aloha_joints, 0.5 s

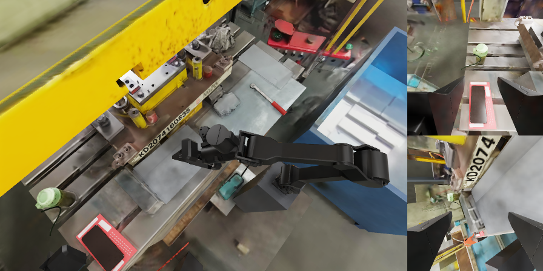R joints 29 70 44 -6 -13 81, 310 -94 182, 61 59 -53, -37 -38 -85, 84. L joints 1 70 75 -46 0 0, 350 314 285, 75 1 -66, 1 -100 0, 49. Camera 150 -13 821, 25 -27 -93, -74 -67 0
[0.012, 1.229, 1.302, -0.798, 0.005, 0.004, 0.57, 0.503, 1.224, 0.762, -0.106, -0.226, 1.412, 0.98]

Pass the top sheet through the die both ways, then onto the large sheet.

[0.012, 1.229, 1.301, -0.798, 0.005, 0.004, 0.59, 0.574, 0.708, 0.500, -0.076, -0.230, 1.493, 1.00]
